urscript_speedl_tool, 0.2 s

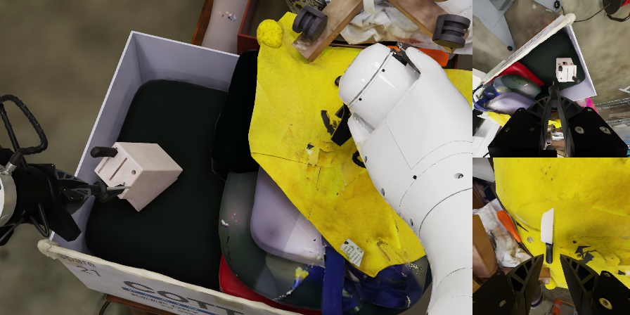R 176 813 466, 6 87 48, -61 41 -68, 28. L -209 815 321, 39 84 37, -68 0 73, 15. Camera 1258, 0 91 41, 100 0 0

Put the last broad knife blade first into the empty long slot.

speedl(in_tool([0.003, 0.000, 0.008, 0.03, 0.01, 0.01]), a=5) # right
rq_move(177) # right
speedl(in_tool([0.007, -0.003, 0.007, 0.02, 0.01, 0.00]), a=5) # left
rq_move(255) # left
